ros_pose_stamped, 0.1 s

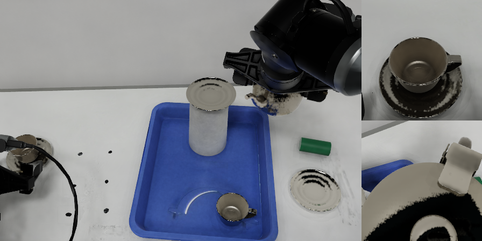R 457 -155 226, 56 -20 -80, -36 -93 -1, 82. L 446 334 49, 81 -16 -57, -20 -98 0, 99. Camera 13 -1 620, 68 1 -73, -1 -100 -3
right_pose: {position: {x: 0.4571, y: -0.1546, z: 0.2264}, orientation: {x: 0.934, y: -0.175, z: 0.308, w: 0.051}}
right_gripper: {position: 0.0817}
left_pose: {position: {x: 0.4460, y: 0.3337, z: 0.0488}, orientation: {x: 0.881, y: -0.087, z: 0.462, w: 0.045}}
left_gripper: {position: 0.0991}

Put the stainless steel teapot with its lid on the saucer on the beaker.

right_pose: {position: {x: 0.4748, y: -0.1239, z: 0.2384}, orientation: {x: 0.945, y: -0.092, z: 0.311, w: 0.028}}
right_gripper: {position: 0.0653}
left_pose: {position: {x: 0.4460, y: 0.3337, z: 0.0488}, orientation: {x: 0.881, y: -0.088, z: 0.462, w: 0.045}}
left_gripper: {position: 0.0998}
